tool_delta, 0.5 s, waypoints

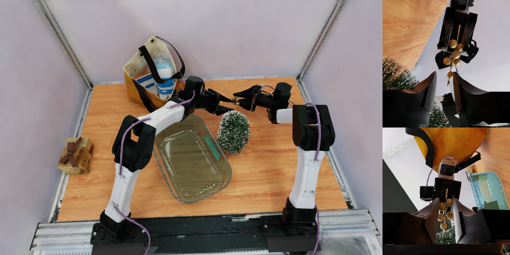R 179 716 623, -94 3 35, -11 93 -36, 26. L 149 700 571, 87 39 30, 18 -82 55, 30. Camera 872, -1 83 55, 100 2 0

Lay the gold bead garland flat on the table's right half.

R515525404467541459474 L464520402497520577499
